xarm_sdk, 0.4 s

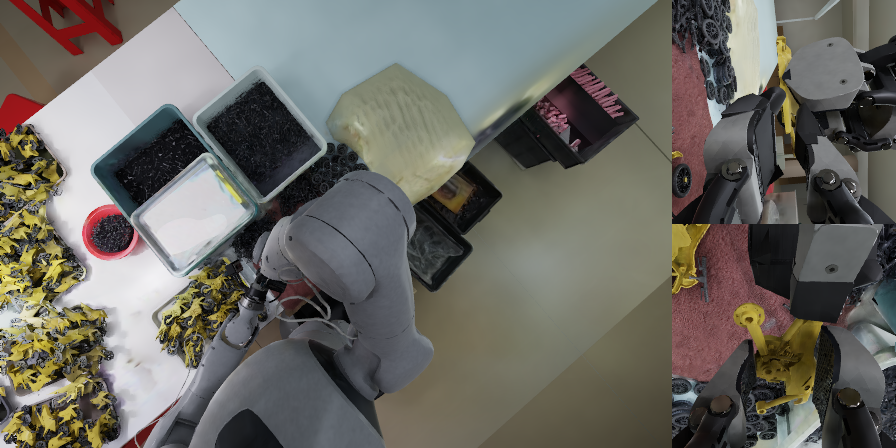R 297 -151 147, 16 11 -98, 85 49 20, 35. L 291 -110 144, 45 -89 5, -9 1 100, 6. Camera 206 -293 930, 4 -3 -100, -64 -77 0
right.set_servo_cartesian([297.1, -150.9, 147.4, 168.6, -0.7, 120.4])
right.set_gripper_position(245)
left.set_servo_cartesian([291.1, -110.2, 143.5, 87.3, -4.5, 26.8])
left.set_gripper_position(40)

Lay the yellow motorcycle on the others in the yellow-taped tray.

right.set_servo_cartesian([297.2, -151.1, 147.4, 168.7, -0.8, 120.5])
right.set_gripper_position(0)
left.set_servo_cartesian([290.1, -111.3, 142.5, 87.3, -4.5, 26.8])
left.set_gripper_position(146)
